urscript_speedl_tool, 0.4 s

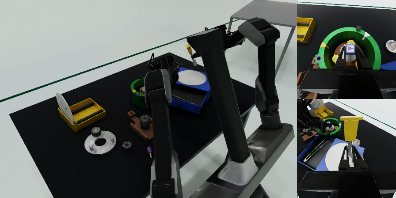R 245 481 1064, -91 42 5, 6 0 100, 10. L -5 581 941, -63 55 55, 67 3 74, 24. Camera 694, 0 59 81, 100 0 0

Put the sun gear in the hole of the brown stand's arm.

speedl(in_tool([0.000, 0.000, 0.000, 0.00, 0.00, 0.00]), a=5) # right
rq_move(255) # right
speedl(in_tool([0.083, -0.018, -0.078, -0.62, 0.00, 0.37]), a=5) # left
rq_move(255) # left
